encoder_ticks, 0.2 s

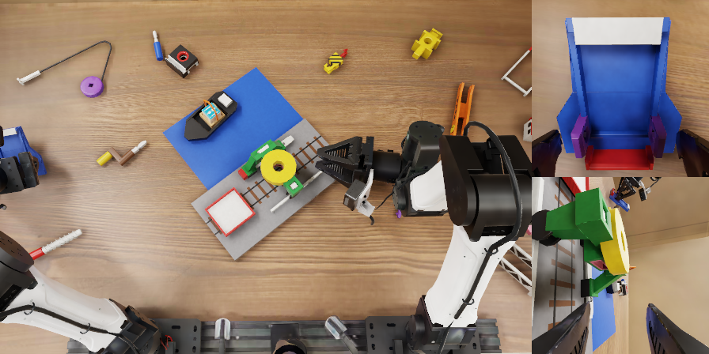R joints 0 123 34 64 -79 -102, 327 -82 79, 18 98 -8, 23 4 97, 40. L joints 49 113 65 -14 20 34, 333 543 45, 56 10 -82, 18 -98 0, 81. Camera 29 21 890, 31 1 -95, -1 -100 -1
2049,3449,2438,2776,1151,889,40,2603,3332,2786,1886,2279,2433,81

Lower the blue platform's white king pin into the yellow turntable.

2049,3449,2438,2776,1151,889,41,2602,3345,2796,1887,2279,2433,81
